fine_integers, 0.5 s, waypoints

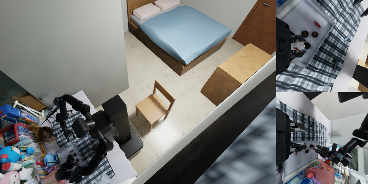R 307 -182 157, 1 91 -42, 100 -1 0, 43. L 407 23 61, -36 -21 -91, -50 87 0, 27. Camera -88 562 1846, -31 -41 -86, -80 60 0
30690,-18182,15651,-15327,-15116,-9747,4322,40738,2317,6068,7034,-26320,1561,2688

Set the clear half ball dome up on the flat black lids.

30676,-18182,15642,-15320,-15125,-9737,4436,39885,1767,5367,7068,-26311,1571,2052
